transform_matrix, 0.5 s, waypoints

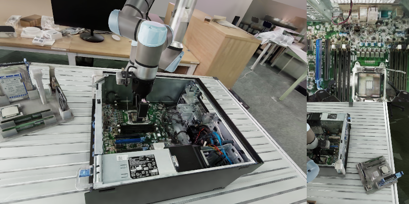R 355 -78 71, 5 0 -100, -100 1 -5, 87. Camera 769 -226 506, -69 34 -63, 25 94 23
matrix: -0.014 -0.998 0.054 0.355 -1.000 0.014 0.001 -0.078 -0.002 -0.054 -0.999 0.071; gripper: 0.087

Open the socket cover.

matrix: -0.014 -0.998 0.054 0.359 -1.000 0.014 0.001 -0.050 -0.002 -0.054 -0.999 0.084
